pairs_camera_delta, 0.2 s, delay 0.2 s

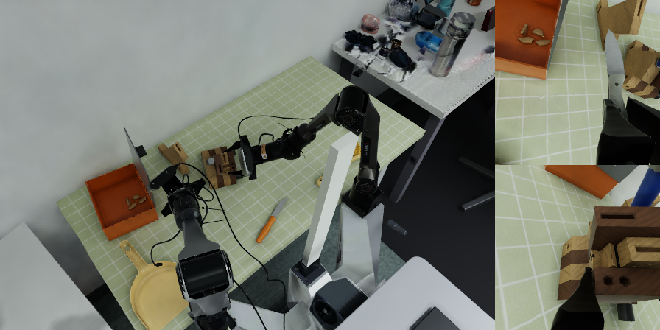R -58 -9 1336, -84 21 50, -22 -97 3, 64. L -185 87 1182, -14 0 99, 77 -63 12, 18. Camera 1147, 0 -61 -79

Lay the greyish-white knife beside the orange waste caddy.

R: grip=-11 | L: position x=-27 y=+27 z=+28 rotation rx=+3.5 ry=-7.4 rz=+11.8 grip=-14
